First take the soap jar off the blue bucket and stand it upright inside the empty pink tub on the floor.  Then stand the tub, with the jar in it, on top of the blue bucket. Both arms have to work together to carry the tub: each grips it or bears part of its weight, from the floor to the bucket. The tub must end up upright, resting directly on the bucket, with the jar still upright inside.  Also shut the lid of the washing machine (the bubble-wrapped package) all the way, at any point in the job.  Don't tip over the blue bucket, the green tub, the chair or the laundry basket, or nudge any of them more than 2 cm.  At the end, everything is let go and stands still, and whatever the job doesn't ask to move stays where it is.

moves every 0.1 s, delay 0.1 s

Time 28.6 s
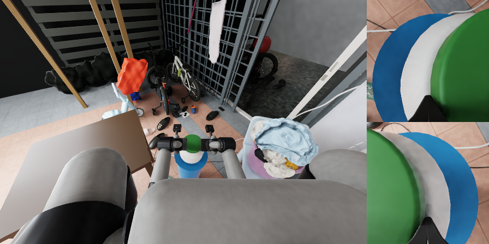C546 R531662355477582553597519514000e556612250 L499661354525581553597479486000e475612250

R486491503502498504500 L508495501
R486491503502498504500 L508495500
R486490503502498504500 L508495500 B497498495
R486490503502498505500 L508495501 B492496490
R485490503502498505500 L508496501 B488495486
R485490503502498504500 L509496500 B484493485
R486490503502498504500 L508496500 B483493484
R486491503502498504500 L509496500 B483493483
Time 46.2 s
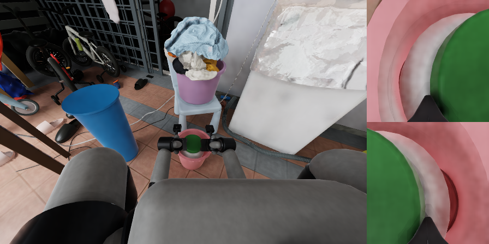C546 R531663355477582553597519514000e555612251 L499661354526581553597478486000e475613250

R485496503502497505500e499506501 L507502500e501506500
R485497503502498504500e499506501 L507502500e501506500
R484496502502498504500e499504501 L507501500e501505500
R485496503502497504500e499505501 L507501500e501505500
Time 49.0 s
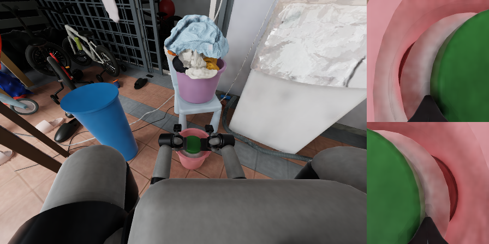C546 R532665355478588543597520511000e553611257 L499664354524587544597478490000e477611256

R484498505492499504500 L507502503491501499500
R484498505492499504500 L507502503491501499500
R485498505492499503500 L508502503491500499500
R484499506493499502500 L507504503491499500500e515493520
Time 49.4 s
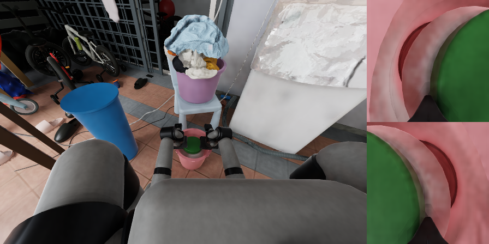C546 R531667355479593531598520507000e550609264 L499666355523592532597478493000e480609264

R485501506493499502500 L508505503491500501500
R486503505493499501500 L509505503492500500500
R486503505493500501500e483490520 L509505504492500501500
R484502505494500501500e482490518 L507505503493500502500
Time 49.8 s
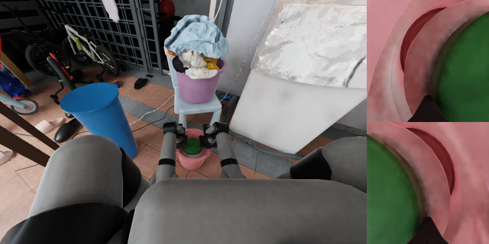C546 R532670355484597520599516503000e547606272 L500670355519596520598481497000e484606271

R483501505495499501500 L506504504495499502500
R484502504496499501500 L505504503496499502500
R486502504497499501500 L506505502496500502500
R488501505498499500500 L505505501496500502500
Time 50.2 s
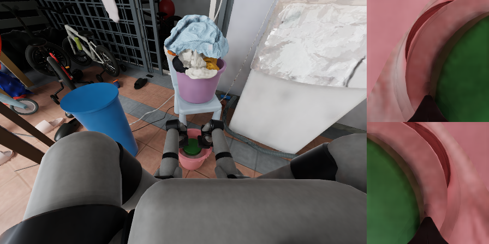C546 R532673355488599512599512502000e543603277 L499672355514598514599486499000e486603276

R490501504498500499500 L503505501497500503500
R493500506500500498500 L498504501498499505500e514495506
R497498507501500496500 L495502501498499507500e515496505
R504498507501501494500e486495505 L493503500498499507500
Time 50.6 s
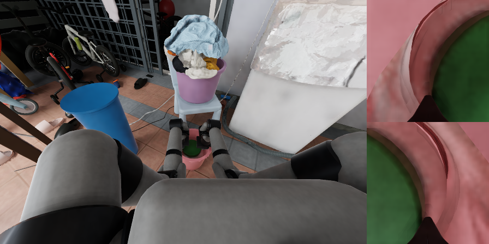C546 R530674355492599510600508501000e541600279 L501673356510599511600490499000e489601279

R509501504500501492500e486495504 L483506497498498510500
R506503500499501495500 L480506496498498509500
R505505497 L484506496498499506500
R508505498 L486506496498499505500
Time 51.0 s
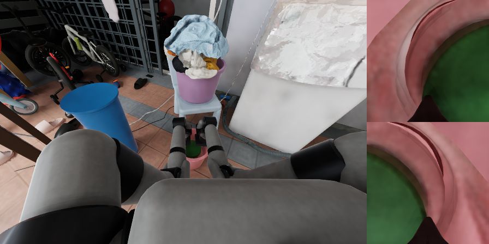C546 R530672358497599510600503502000e537599281 L500673356505599510600495499000e492600280

R507504499 L486505497499499505500
R507504499 L486505496499499505500
R507504499 L486505496499499505500
R505503499 L489504497499499503500
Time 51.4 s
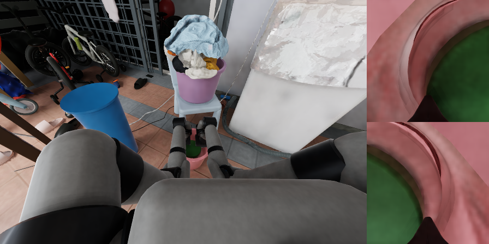C546 R531673357498599510600502501000e537598281 L499673357503599511600497500000e492600280

R503502499 L493502498
R503502499 L496502498
R502502500 L497502499
L498501500
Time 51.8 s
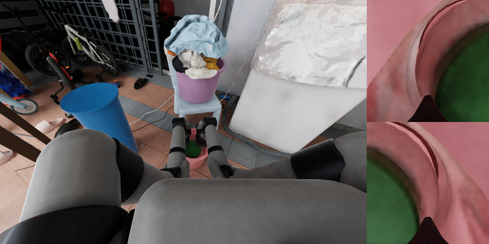C546 R532673357499599510600501501000e537599281 L497673357502599510600498500000e492600280

L498501500
hold
R501491500501500502500 L499491500501500499500
R501481500502500503500 L499481500502500497500
R500475500503499504500 L502477500502501496500
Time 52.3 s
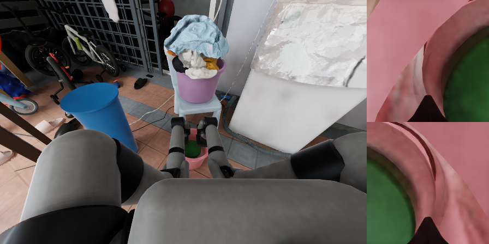C546 R533669358499599511600501500000e538599280 L495669357501599512600499501000e491601279

R498476498503499504500 L505478498502501495500
R499472496503499505514 L505473497504501494514
R499467495504499505509 L501466498505501496509
R507465496505499502519 L501465497505502496519
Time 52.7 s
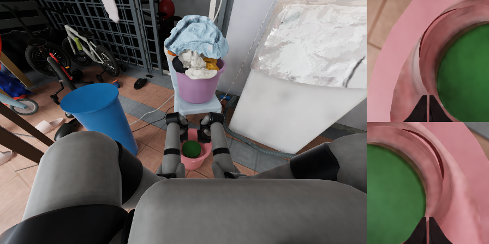C546 R532660358492598518600508502009e542603276 L495660357507598518600492500010e487604275

R505465499506499503512 L502464499507502496512
R509481500506499503524 L499481500506501496524
R517499500505499500518 L493500501504501499518
R522511499504500500526 L489511501503502499526
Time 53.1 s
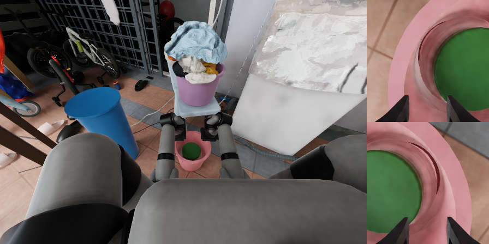C546 R537656359490596527600509503035e549606272 L493657358509596526600491498036e482606271

R524511501504500501518 L488511503504502498518
R516504502502500501510e508501495 L493506502503501499510e495500495
R505499501e498499498 Le504499497
R496496500 L507497501
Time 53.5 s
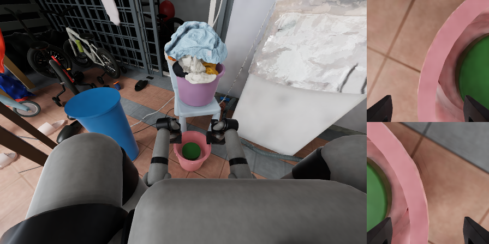C546 R545661359491595529600508502053e554607270 L487660359508595530600492497053e477607270

R494496500 L507498500
R495497499 L506498500
R495497499 L506498500
R496497500 L505498499
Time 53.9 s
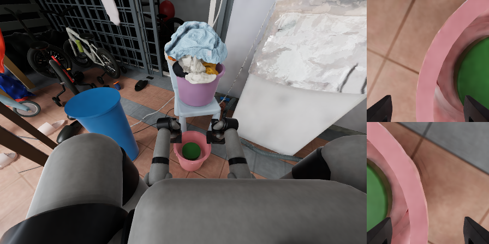C546 R544660359491595529600509503053e553607270 L488660359509595530600491497053e478607269

R498498500 L504499499
R499498500 L503499500
hold
hold
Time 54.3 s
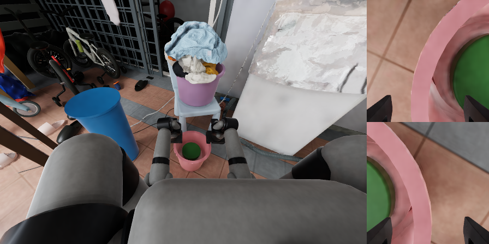C546 R544660359490595529599510503053e553607269 L489660359510595530599490497053e478607269

hold
R496505494 L497503494
R493510488501499500500 L494508488500499499500
R495517489 L494515489
R500520495 L495520493
R504520499 L497519497e504500498
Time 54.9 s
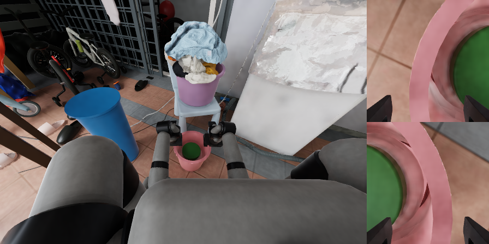C546 R539665356488595530599512504053e552608266 L489664356512595530599488497053e478608266

R505519499 L496517499e506499499
R505516499e496499499 L498515498
R506513500e495499499 L497511500
R502506501500500500460 L496506500500499501460
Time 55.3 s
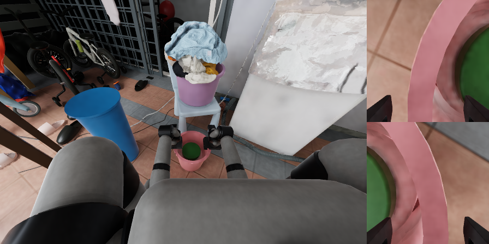C546 R541670356489595530599510505053e552608266 L489670355512595530599488496053e479609266

R500503499500500500460 L495502500500499501460
R503501500500500499462 L495499501500499501462
R502501500500500500481 L497499501500500501481
R502501500500501500482 L497499500500500501481
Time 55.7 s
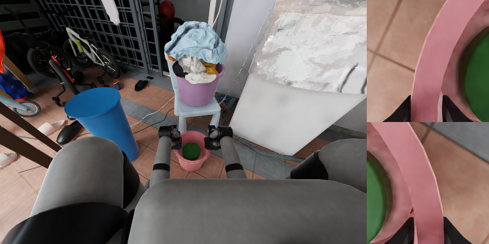C546 R541671356489595530599510505020e552608266 L489671355512595530599489497021e479609265

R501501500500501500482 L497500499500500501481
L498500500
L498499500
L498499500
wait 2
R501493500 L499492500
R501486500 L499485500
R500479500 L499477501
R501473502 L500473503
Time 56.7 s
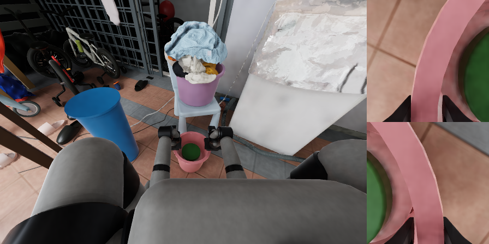C546 R540670353488596527599511504020e551609266 L488670353511596527599489498021e479609265

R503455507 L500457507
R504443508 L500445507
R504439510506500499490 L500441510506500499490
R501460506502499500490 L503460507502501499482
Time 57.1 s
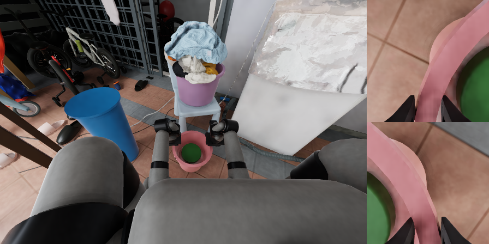C546 R540652356487594532599512504001e552607266 L489652355513594532599488497001e478607266

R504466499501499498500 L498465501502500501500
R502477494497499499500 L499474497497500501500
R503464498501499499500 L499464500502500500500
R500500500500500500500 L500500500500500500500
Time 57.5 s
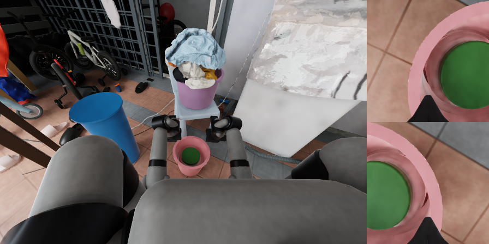C546 R540652356487594531599512505000e554609267 L488652355512594532599488497000e477610266

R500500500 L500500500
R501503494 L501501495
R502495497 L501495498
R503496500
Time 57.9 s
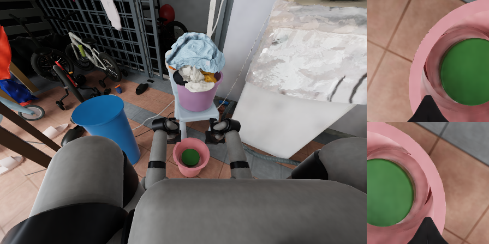C546 R540656356487594531599513504000e554609266 L488655355512594532599488497000e476609266

R503496500e498509502 L500498500e503509502
R503505497500500499518 L499507497499500501518
R502518495499499499518e503499494 L499520495499500500518e498499493
R503525492498499498531e504496492 L498526491498499500532e498496490
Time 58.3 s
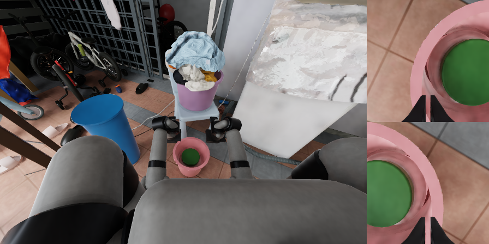C546 R540655357487594533599512505016e554608266 L488655356511594533599489497016e476608265

R504524488497499497520 L498524487497500501520
R503521491499500498527 L498522490499500501526
R502523491499500499518 L498523491499500501518
R502525491498499499512 L499524492498500500512e507501493
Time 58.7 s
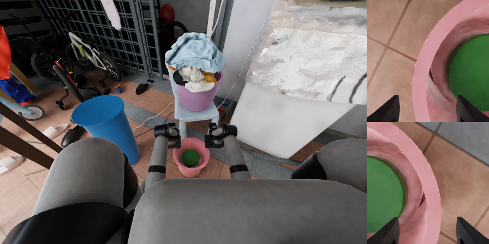C546 R541666354489594531599510505050e555609264 L487667352510595531600490499050e476610263

R502524494e494500496 L500523495e509500496
R503521498e491500497 L504520498
R497519499 L502519499
R498519500 L500519499
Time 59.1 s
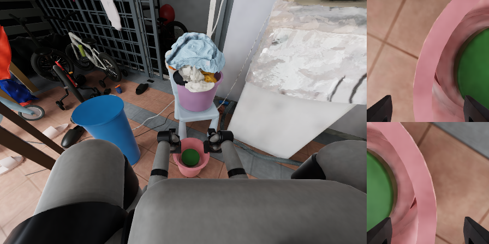C546 R540676352489595530599509507053e554609263 L487677351510595530599490498053e477610262

R502519499 L499518500
R502515499 L499514500
R502510501 L500511500e507499501
R502503502501501500460 L499503503501500500460e507499501
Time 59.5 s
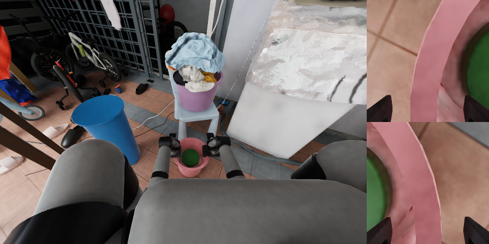C546 R540684350489595528599510506053e554609263 L487685349510595529600491498053e477610262

R501498503501501500460e494499499 L502498502501499499460
R501497502500500500462e494499499 L502497501500499499462
R504497501500501499481 L499497501500499500481
R503497500500501499482 L499497501500500500481
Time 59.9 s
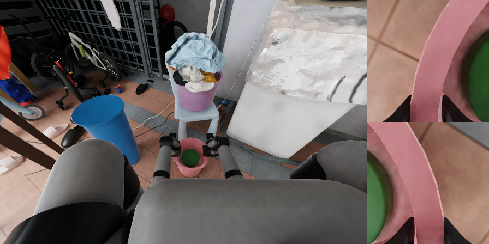C546 R540684351488595529599510507020e552609264 L488684350511595530599490498021e479610262

R504497501500501499482 L499498501500500500481
R503496501 L499498501
R503498500
R502499499
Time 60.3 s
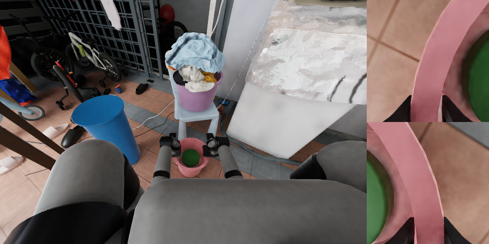C546 R540684351489595529599510506020e552609263 L488684350511595530599490498021e479610262

R502499499
R502499499
R502499500
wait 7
R500491500 L500491500
R500484500 L500484500
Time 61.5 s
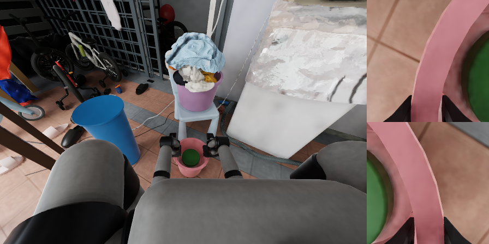C546 R540684350489596527599510506020e552609263 L488684350511595529599489498021e479610262

R499476504 L500477502
R499470510504500500490 L499472507
R499460512503500500490 L499462510
R499453513 L499455511
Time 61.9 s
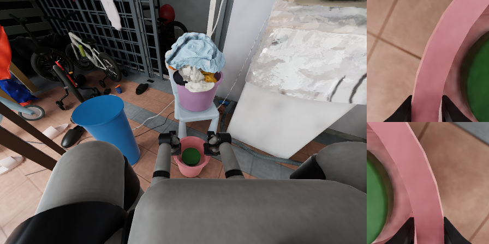C546 R540675350489596526599510505020e551609263 L488675349512595528599488499021e479610262

R499447517504499500490 L498449514
R499445520505499500490 L498446518503500502490
R498443518504500500490 L498444515503500502490
R499442513503500499490 L498444511
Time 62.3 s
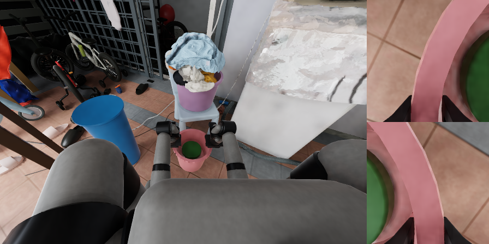C546 R540658354489596527599510505020e552607266 L488657353512595529599488499021e480608264

R499441511507499500490 L497443508506501500490
R500456507502500500490 L498459504500501501490
R500457506504499501490 L499460503503501501490
R500468501498500499490 L499471500499501501490
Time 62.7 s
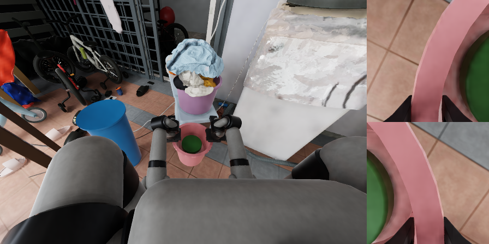C546 R540652355488595530599511506020e554608268 L488652355512594532599488498021e477609266

R499476503 L498478501497500502490
R499466504502500500490 L498468503500500501490
R499468504501500500490 L497468502499500502490
R499455507505500501490 L498457505504501501490
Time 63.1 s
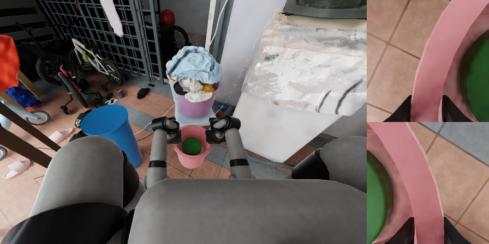C546 R540653355488595529599510506020e554608268 L488653355512594531599488498021e478608266

R499465504501500500490 L498467502499500502490
R499457505505500500490 L498459503503500501490
R499466503500500499490 L498468501498500502490
R498457505504499500490 L498460503503501501490
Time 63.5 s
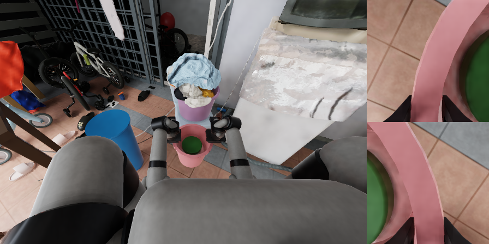C546 R540652355488595530599510506020e554608268 L488652355513594532599487498021e478608266

R499466503499500500490 L498468502500500502490
R499475504 L498476502498500502490
R499467504502500500490 L498468502501500501490
R498469503501500500490 L497470501499500502490
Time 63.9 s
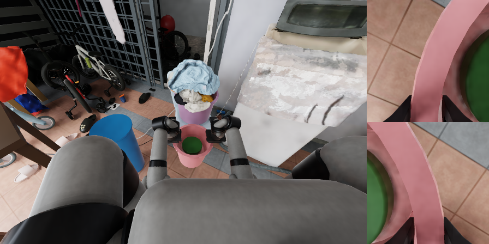C546 R541654355488595528599510506020e554607268 L488654354513595530599487498021e478608266

R499456506505500500490 L497458505503501501490
R499466503500500499490 L498467502499500502490
R498456505504500500490 L497458503503500501490
R499465503500500500490 L498467501498500502490
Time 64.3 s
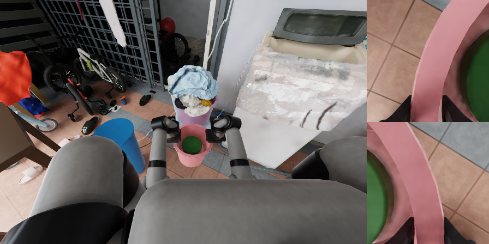C546 R540653355488595529599510506020e554608268 L488653354513594531599487498021e477608266

R499457505504500501490 L498459504503501501490
R499465503499500500490 L498467503500500502490
R499475504 L497477501497500502490
R499467504502500500490 L498468502500500502490
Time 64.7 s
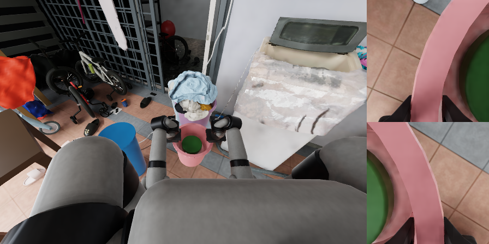C546 R541653355488595528599510506020e554608268 L489653355513595530599487498021e477609266

R498468503501500500490 L497469502500500502490
R498455507505500500490 L497457505504500501490
R499466504500500499490 L497467503499500502490
R499458505504500500490 L498459504503500501490
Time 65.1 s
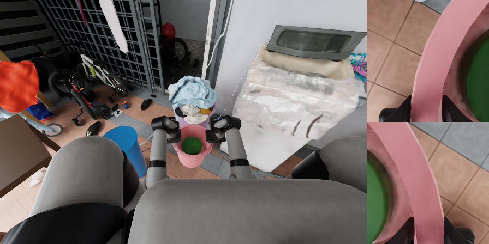C546 R540653355488595529599510506020e554608268 L488653355513594531599487498021e477608266

R500466503500500500490 L498467502499500502490
R499457505505499501490 L498458503504501501490
R499465503499500500490 L498468502500500502490
R499476503 L498478501497500502490
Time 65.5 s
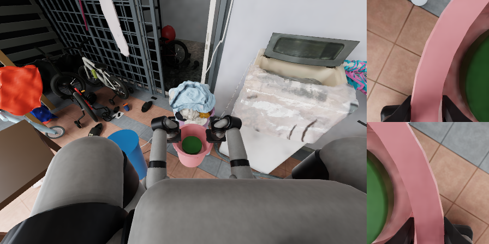C546 R540652355488595530599511506020e554608268 L488652355513594532599487498021e477609266

R498467504502500500490 L497469502501500502490
R498468504501500499490 L496469502500500502490
R499456507505500500490 L497457506504500502490
R500465504501500499490 L498466503499500502490
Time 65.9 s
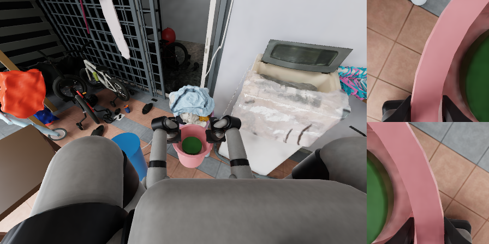C546 R540653355488595528599510506020e554608268 L488653354513594530599487498021e477608266

R498457505505500501490 L498459504503501501490
R498466503500500500490 L497468501498500502490
R498457505504499501490 L497459503503500501490
R499466503499500500490 L498468502500500502490
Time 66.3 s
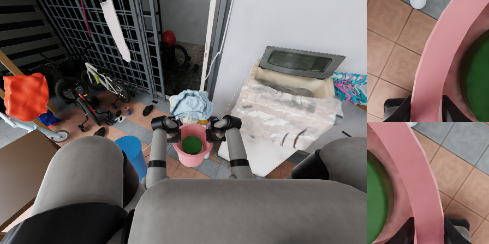C546 R540653355488595529599511506020e554608268 L488653355513594531599487498021e477609266

R499476504 L498477502498500502490
R499487503 L498488501497500502490
R498490503 L497491502
R499492505 L497493503
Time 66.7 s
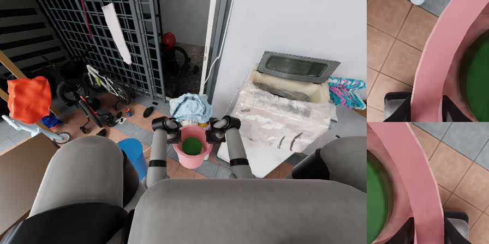C546 R541655355488596527599510506020e554608269 L488654354513595529599487498021e477608267

R499493505 L497494503
R499493505 L497494503
R499494504 L497495503
R499494504 L498495503
R500495503 L498496502
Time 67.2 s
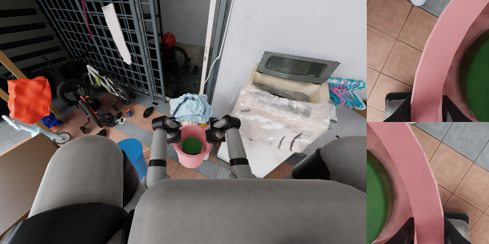C546 R540654355488595527599511506020e554607269 L488654355512595529599488498021e477608267

R500496502 L498497501
R500497501 L499498500
R500498501 L499499499
R500498501 L499499499
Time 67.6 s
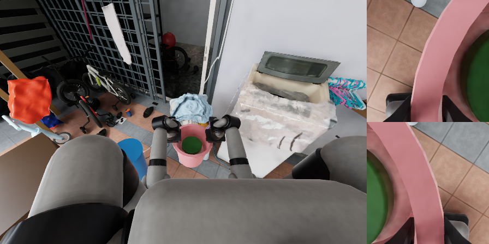C546 R540653356488595528599510506020e554607269 L488653355512595530599488498021e477608267

R500498500
R500498500
R500498500
hold
R499498500
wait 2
B504501506
B509503512
L499498500 B513505517
L499498500 B516507518
R500498501 L499498500 B516507519
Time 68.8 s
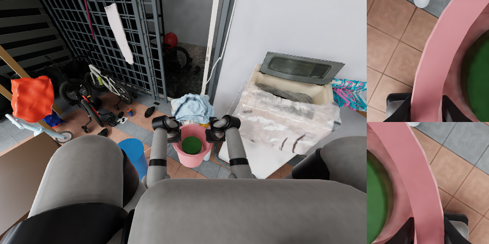C546 R540653356489595528599510506020e554607269 L488653355512595529599488498021e477608267

R500498501 L499498500 B516508519
R500498501 L499498500 B516508519
R500498501 L499498500 B516508519
R500498501 L499498500 B516508519
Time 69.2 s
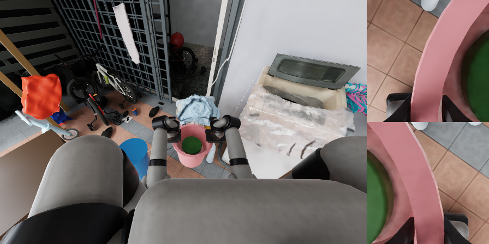C546 R540653356489595528599510506020e554607269 L488653355512595529599488498021e477608267

R500498501 L499498500 B516508519
L499498500 B516508519
L499498500 B516508519
L499499500 B516508519
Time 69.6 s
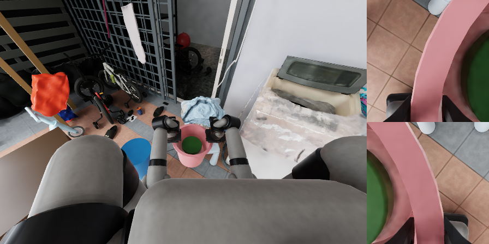C546 R540653356489595528599510506020e554607269 L488653355512595530599488498021e477608267

L499499499 B516508519
L499499499 B516508519
B516508519
B517508519
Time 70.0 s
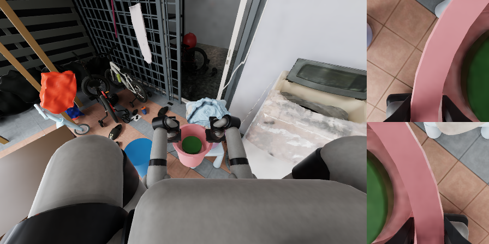C546 R540653356489595529599510506020e554607269 L488653355512595530599488498021e477608267

B517508519
B517509519
B516509519
B516509519
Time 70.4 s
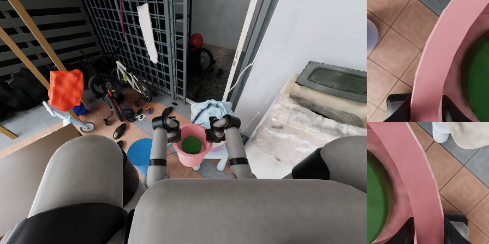C546 R540653356489595528599510506020e554607269 L488653355512595530599488498021e477608267

B516508519
B516508519
B516508519
B516508519
